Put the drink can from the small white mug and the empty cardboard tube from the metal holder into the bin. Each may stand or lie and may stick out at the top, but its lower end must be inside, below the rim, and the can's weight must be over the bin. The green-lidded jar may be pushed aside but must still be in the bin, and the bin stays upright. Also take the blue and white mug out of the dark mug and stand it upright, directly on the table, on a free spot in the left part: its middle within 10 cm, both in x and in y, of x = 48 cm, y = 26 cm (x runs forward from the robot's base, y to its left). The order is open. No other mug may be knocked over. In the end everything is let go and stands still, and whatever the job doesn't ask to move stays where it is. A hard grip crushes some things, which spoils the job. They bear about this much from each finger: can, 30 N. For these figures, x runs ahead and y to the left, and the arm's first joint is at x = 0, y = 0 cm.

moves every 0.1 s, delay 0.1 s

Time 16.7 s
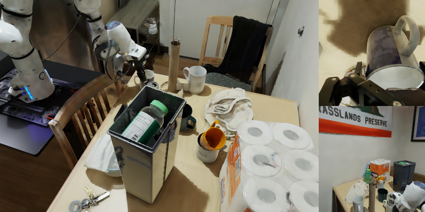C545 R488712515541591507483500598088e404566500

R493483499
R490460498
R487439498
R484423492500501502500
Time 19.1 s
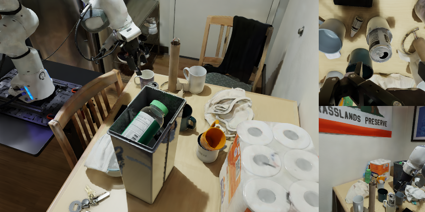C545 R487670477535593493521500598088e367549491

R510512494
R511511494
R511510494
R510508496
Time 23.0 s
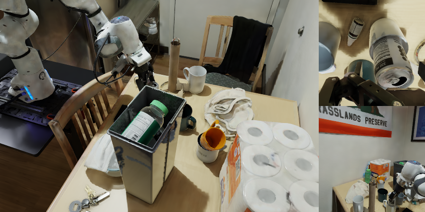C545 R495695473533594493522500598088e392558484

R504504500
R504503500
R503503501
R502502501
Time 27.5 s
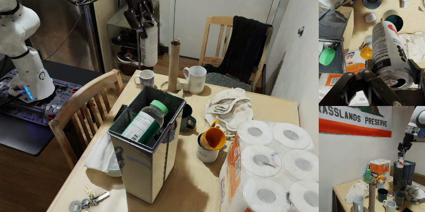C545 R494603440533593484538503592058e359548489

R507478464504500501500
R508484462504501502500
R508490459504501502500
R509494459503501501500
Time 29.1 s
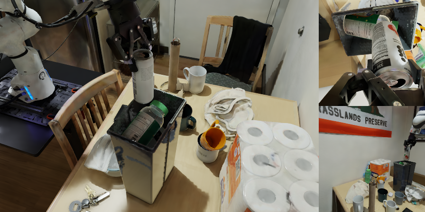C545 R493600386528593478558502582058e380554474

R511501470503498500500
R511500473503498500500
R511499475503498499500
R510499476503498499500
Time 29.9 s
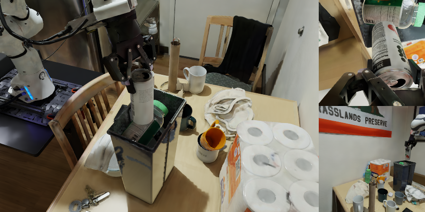C545 R493602369525594475563503578058e389561465

R508499490504497499500
R508499491503496499500
R508499491503496499500
R508500492503496498500
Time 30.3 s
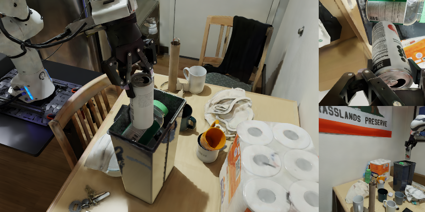C545 R493602365525594475564503577058e391563463

R507500493503496498500
R507500496503496498500
R507499499503495499500
R507498501503495499500
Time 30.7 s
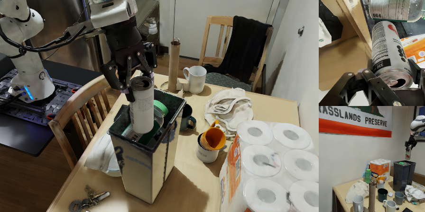C545 R494602362525594475565503576058e393564461

R507498502503495499500
R506499502503495499500
R506499503504495499500
R505499502503496499500
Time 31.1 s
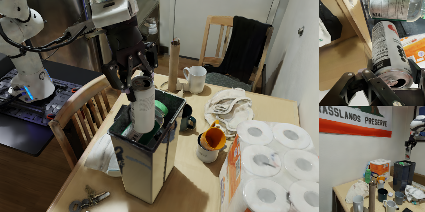C545 R494602362525594476564502577058e393565460

R504499500502497499500
R503500500
R502500501
R501500502
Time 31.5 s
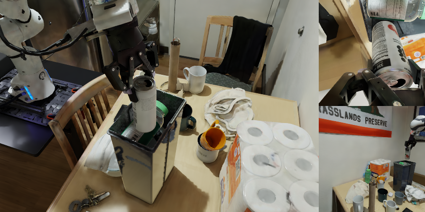C545 R495602362526594479562500579058e394566459

hold
hold
hold
hold
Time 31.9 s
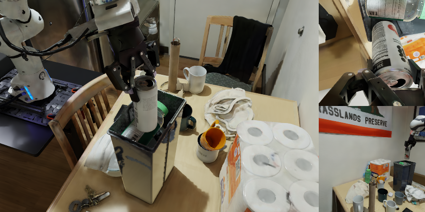C545 R496602363527594479561500579058e394567459

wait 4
R500512499
R501523497499501502500
R501532495
R503534494
R503531493
R502521495
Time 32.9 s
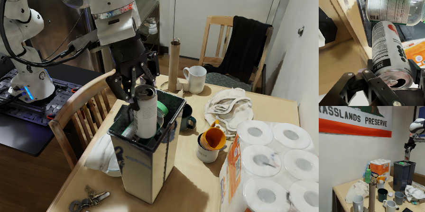C545 R496609362525595480562500579058e395567459

R502517496
R502513497
R502513497
R501513497
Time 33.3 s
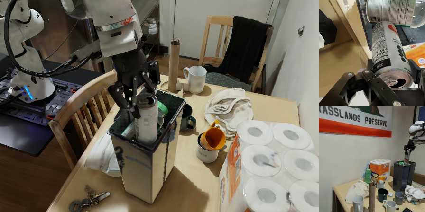C545 R496614361525595480562500578058e395567459

R501514497
R501514497
R501514498
R502511498
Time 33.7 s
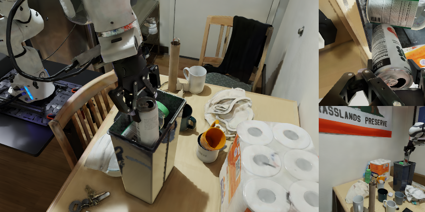C545 R496617360525595480562500578058e395567459

R502508498
R502506498
R502505499
R502505499
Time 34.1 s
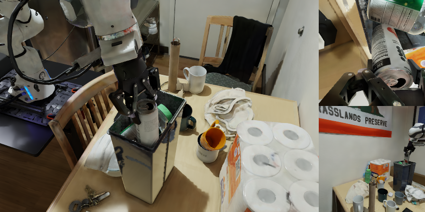C545 R496618360525595480562500578058e395567459

R502504499
R501504499
R499503500
R498502500
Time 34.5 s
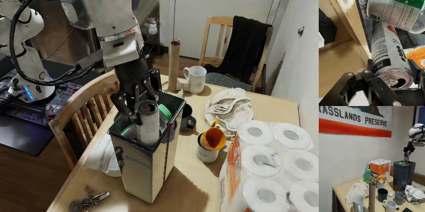C545 R497619360526594479562501578058e395567459

R497501500
R497500500
R497500500
R498499501
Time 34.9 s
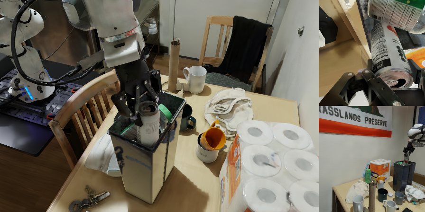C545 R497619360525594478562502579058e395567459

R498499501
R499498501
R499498501
R499498501
hold
R500499501500500500530
R500499501500500500530
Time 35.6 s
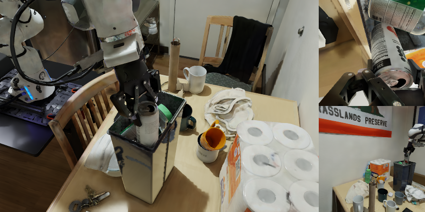C545 R497619360525594478562502578059e395567459

R500499500500500500529
R500499500500500500520
R500500499500500500512
hold
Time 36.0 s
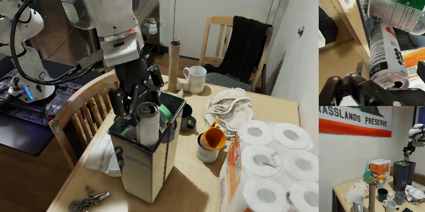C545 R497619360525594478562502579086e395567459

hold
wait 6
R494478505
R488455510
R485442521501499500500
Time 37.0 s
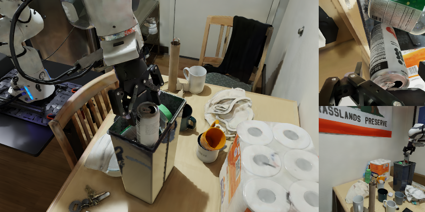C545 R496616361525594478562502579088e393565460

R485437529501498499500
R492456539501496499500
R498477545500494500500
R503498550501493501500
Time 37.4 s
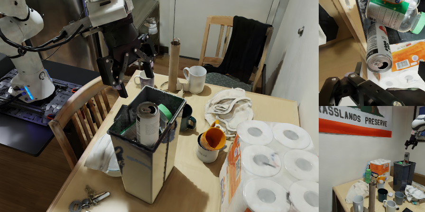C545 R492601368527594479560501580088e389561464

R505509552501492501500
R505512552501492500500
R505511551500493499500
R503509551500493498500
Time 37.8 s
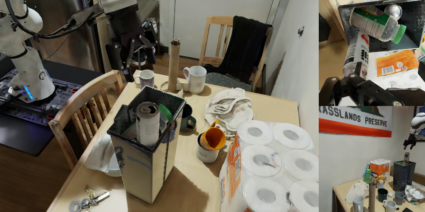C545 R494602382526595482553501584088e385557470

R503508552499493498500
R503508552499493498500
R503507552500493498500
R503507551500493498500
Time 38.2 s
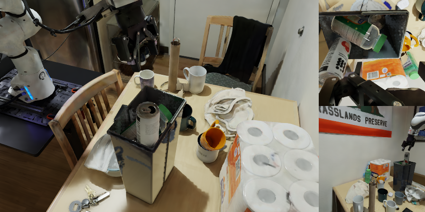C545 R496605397528595484546501589088e379553476

R503507550500494498500
R503507549499494498500
R504507549499494498500
R504507549500494498500
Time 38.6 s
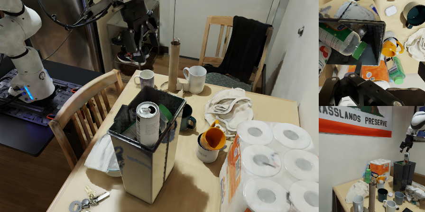C545 R497608413529595488537501593088e373551480

R505507549500494498500
R505506548500495498500
R505506548500495497500
R506506548500495497500
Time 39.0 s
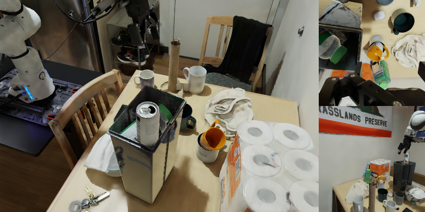C545 R499610428530595491529500596088e369550484

R505506548500495497500
R506505548500495497500
R506505548500496497500
R506505548500496498500
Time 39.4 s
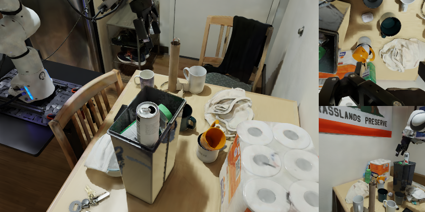C545 R500613441531595493522500598088e366549486

R506505548500496498500
R507505548500496498500
R507505547501496497500
R507505547501496497500
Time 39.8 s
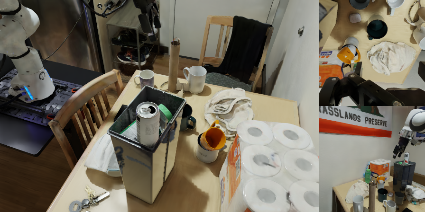C545 R502615455532595496514500599088e364549488

R507505547501496497500
R508504548501497497500
R508504548502497497500
R508504548502496498500
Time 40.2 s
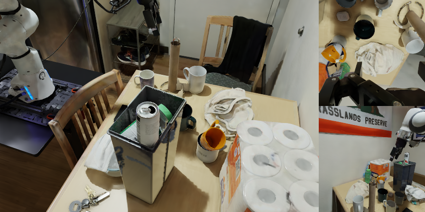C545 R503618469532595498506500600088e363548490

R508504548502496498500
R509504549502496498500
R510504549502497497500
R511507549502497497500
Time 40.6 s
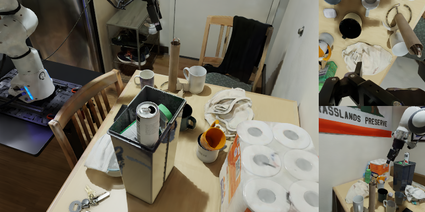C545 R504620484533595500498500600088e364548491

R512510548503497497500
R515517544503497498500
R518522541503497498500
R521527534503499499500
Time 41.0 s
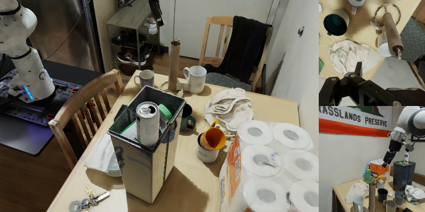C545 R505623497534594503491500600088e364549493

R522529527503500499500
R521526521503501499500
R517518513502502498500
R516514509502503498500
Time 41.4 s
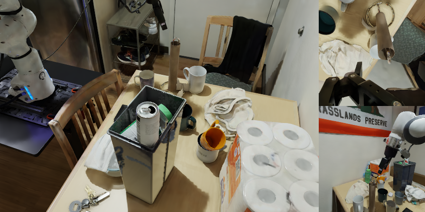C545 R509632505533594505487500599088e369549493

R514512507502503498500
R513511506502503499500
R513511506502503499500
R513510505502503499500
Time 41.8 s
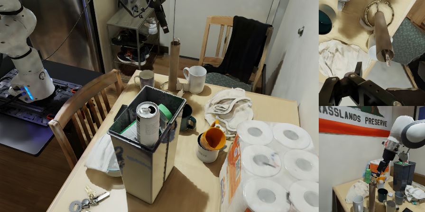C545 R510636506533594505487499599088e372550493

R513509505501503498500
R513509506501503498500
R513509506501503498500
R511506505502503499500
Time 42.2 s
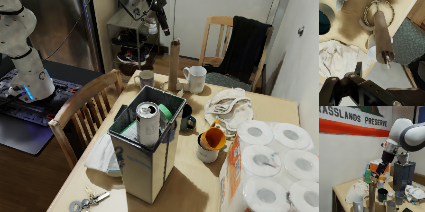C545 R511638507533594505486499599088e374550493

R510504504502504499500
R509501503502504498500
R509499503501504498500
R509499503501503498500
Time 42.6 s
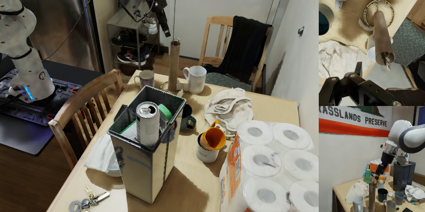C545 R512640507533594505486499599088e375551493

R508500503501503499500
R508500503501503499500
R506500502
R506499501
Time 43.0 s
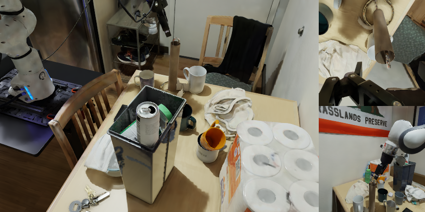C545 R513640508534594505489499599088e376551493

R504498501
R503498500
hold
hold
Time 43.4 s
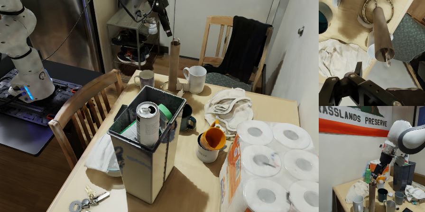C545 R514640508535594505490498599088e376551493

hold
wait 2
R502512500
R505523501
R509533501
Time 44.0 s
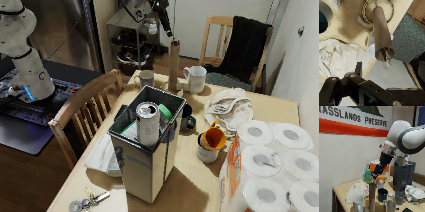C545 R515641508534594505489498599088e377551493

R513538502
R510529502
R510526502
R509521501
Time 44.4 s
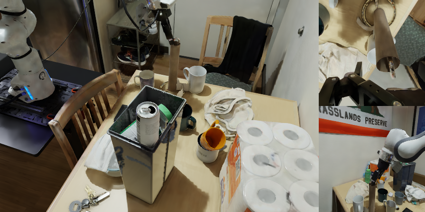C545 R517651508533594505489498599088e383553493

R509519501
R507514501
R507512501
R507510501
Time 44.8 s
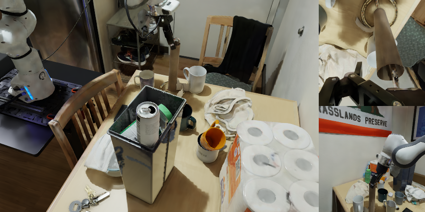C545 R519656509533594505489498599088e387555492

R507509500
R507509500
R507509500
R507509500
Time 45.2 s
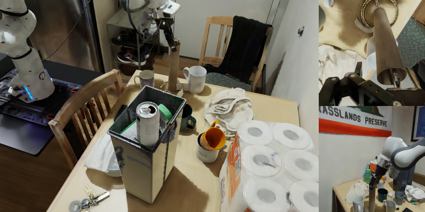C545 R520659509533594505489498599088e389556492

R506509500
R505506500
R504503499
R503500499
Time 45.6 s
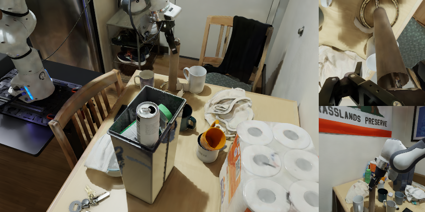C545 R521662509533594505489498599088e391557492

R503499499
R503499499
R502499499
R502500498
hold
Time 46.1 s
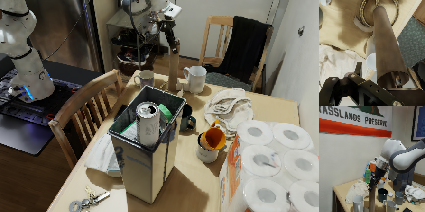C545 R522662509534594505489498599088e391557492

hold
hold
hold
hold
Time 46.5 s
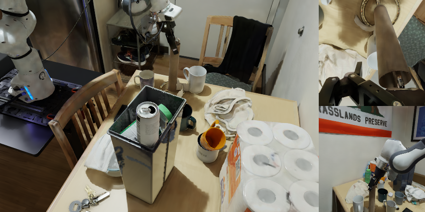C545 R522662509534594505489498599088e392557492

hold
R499500500500500500460
R499500500500500500460
R499500500500500500460
R499500500500500500460
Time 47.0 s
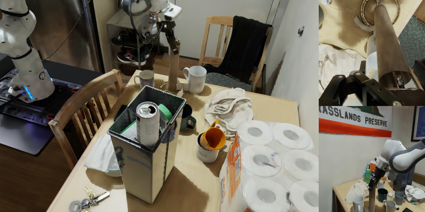C545 R522662509534594505489498599072e392557492

R499500500500500500460
R499500500500500500460
R499500500500500500460
R499500500500500500460
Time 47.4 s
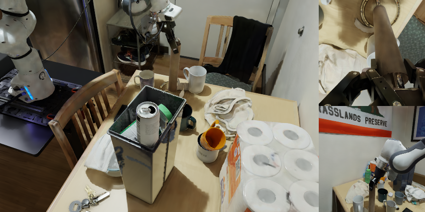C545 R522662509535594505489498599048e392557492

R499500500500500500460
R499500500500500500460
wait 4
R499492500
R499484500
R499469500
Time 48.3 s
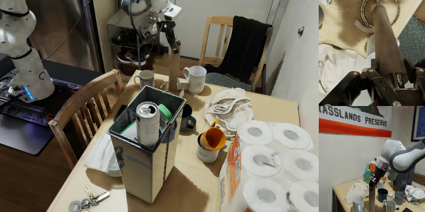C545 R522662509535594505489498599048e391557492

R499455499
R498440499
R497430499
R497425499
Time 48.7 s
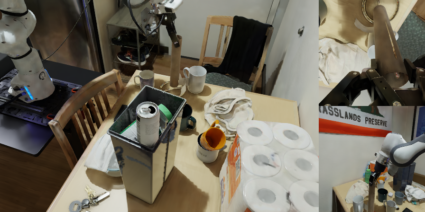C545 R523651508536593504489499599048e388555493

R497424500
R497426500
R497428501502499502490
R498429501503499502490
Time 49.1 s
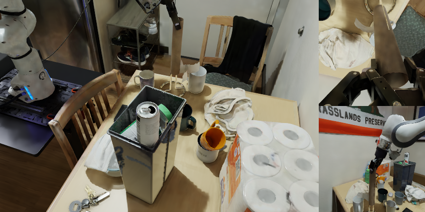C545 R523627507537593503490501599048e381552493

R498429502503499503490
R499428502503499503490
R500428503503498503490
R500428503503498502490
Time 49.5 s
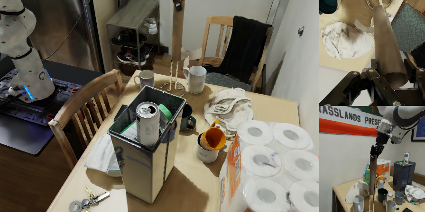C545 R523609507536593502491501600048e379552493

R500428504503498502490
R502429504503498502490
R504430504503498502490
R505432501503498503490
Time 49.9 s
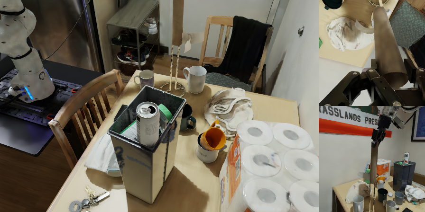C545 R521588506537593502491501600048e380552493

R507434498503499503490
R505449486502501502490
R504464475502503502490
R501482465501505502490
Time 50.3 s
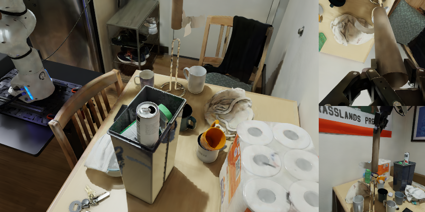C545 R520569503536593503493500600047e385554492

R497492460501506502490
R494497457501507501490
R490499456502507501490
R487499456502507501490
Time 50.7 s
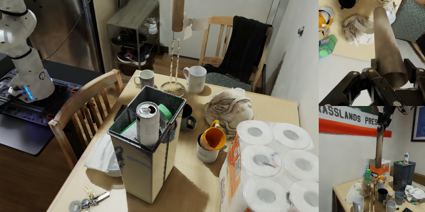C545 R520566490536593499501500600047e387555490

R483499457502506501490
R481500459502506501490
R481500461502506501490
R481500461502506501490
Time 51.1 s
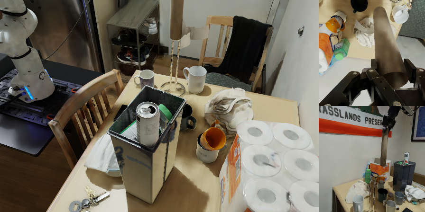C545 R518566475535593495510501599047e386554488

R482501461502506500490
R482501460503506500490
R483501460503506500490
R484501461503505500490
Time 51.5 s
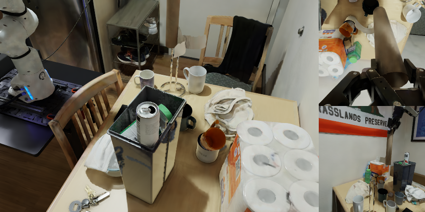C545 R514566460534594491520502598047e383554486

R485501462503505499490
R485501462503505499490
R486500462503505499490
R486500462503505499490
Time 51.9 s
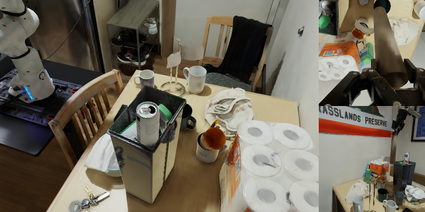C545 R510567446533594488529502596047e382553483

R487500462503504499490
R488500462503504498490
R490500462503504498490
R491500461503504498490
